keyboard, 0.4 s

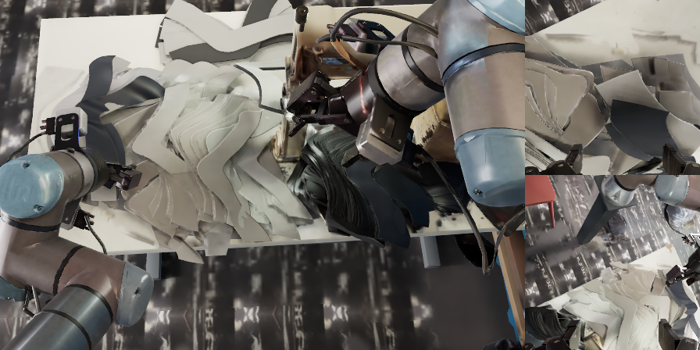R 75 598 280, -41 91 0, -85 -39 35, 79. L -281 857 365, 5 87 49, -94 -13 33, 81. Camera 1011, 0 93 37, 100 0 0

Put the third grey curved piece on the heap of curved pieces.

L> a1 x1
